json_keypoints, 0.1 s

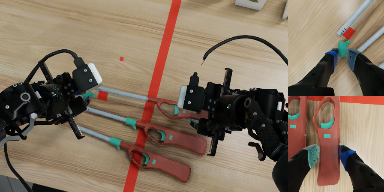R 302 -98 36, 7 51 -85, 100 2 10, 29. L 283 127 35, 43 -31 -85, -73 -67 -12, 13. Camera 58 -54 902, 28 7 -96, 24 -97 0
{"right": {"points": [293.4, -160.0, 138.6, 277.8, -98.7, 33.7, 326.8, -97.8, 38.5]}, "left": {"points": [231.9, 164.5, 136.9, 271.0, 116.1, 33.0, 295.2, 138.5, 37.0]}}

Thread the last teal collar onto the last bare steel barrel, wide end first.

{"right": {"points": [293.7, -159.9, 138.5, 283.7, -98.5, 34.2, 321.4, -97.8, 37.9]}, "left": {"points": [234.1, 162.9, 136.8, 277.2, 119.1, 33.2, 291.9, 132.5, 35.6]}}
